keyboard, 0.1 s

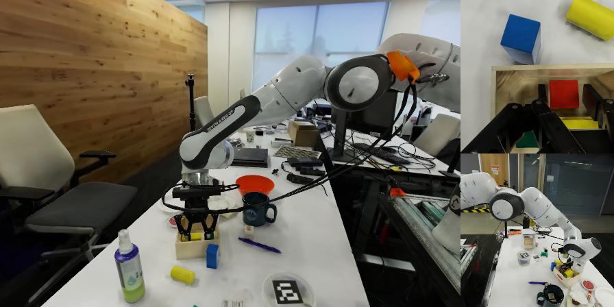R -93 491 559, 8 88 -46, -99 2 -12, 44. Camera 523, 0 33 94, 100 -1 0

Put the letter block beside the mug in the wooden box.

-
